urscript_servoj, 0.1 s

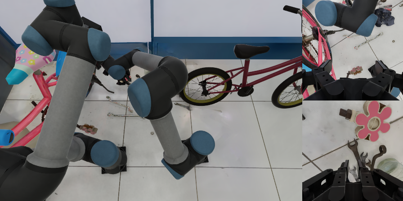R joints -149 -59 93 -112 -109 -25, 483 119 79, 0 -38 -92, 85 -49 20, 17. L joints -203 -113 91 -69 -90 17, 333 233 470, 1 0 -100, -64 -76 -1, 85. Camera -178 18 1054, 46 -3 -89, -10 -99 -2
servoj([-2.6023, -1.0336, 1.6202, -1.9519, -1.9047, -0.4396]) # right
rq_move(203) # right
servoj([-3.5499, -1.9672, 1.5932, -1.2088, -1.5635, 0.2903]) # left
rq_move(0) # left

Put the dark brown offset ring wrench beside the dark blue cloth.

servoj([-2.7446, -0.9465, 1.4870, -1.7859, -1.8837, -0.5425]) # right
